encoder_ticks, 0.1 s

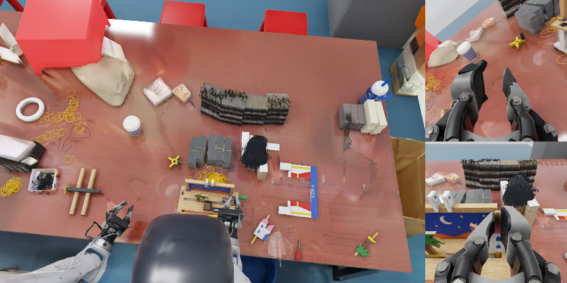R joints -100 -78 56 -106 -87 39 -8, 412 -114 213, 100 -5 0, -5 -100 1, 7. L joints 79 -21 -23 -103 53 40 36, 363 277 171, 93 -35 -10, -35 -80 -48, 19. Camera 58 -50 1396, 44 2 -90, 8 -100 1
905,1161,2687,841,1054,2487,1959,7,2949,1811,1789,875,2651,2503,2455,19

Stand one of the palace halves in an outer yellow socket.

904,1160,2691,858,1067,2479,1940,0,2949,1811,1789,875,2651,2503,2455,20
